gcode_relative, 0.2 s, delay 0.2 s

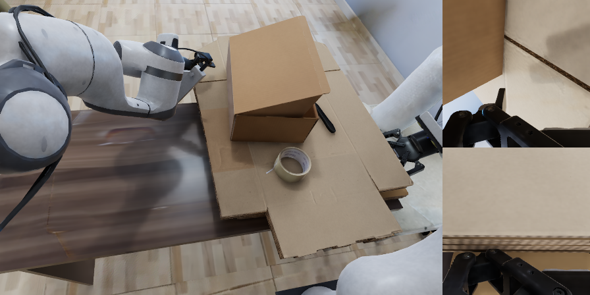R 372 -609 61, -1 78 -62, 100 2 0, 88. L 753 -115 105, 41 -71 -57, -3 61 -79, 88. Camera 78 5 718, 51 -17 -84, -17 -98 10

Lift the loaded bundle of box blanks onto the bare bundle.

T1 G91 G1 X-0.7 Y-10.7 Z-2.0 A-0.1 B0.2 C0.0 S87.6
T2 G91 G1 X-0.6 Y-10.9 Z-4.5 A0.8 B-0.1 C-0.2 S87.6
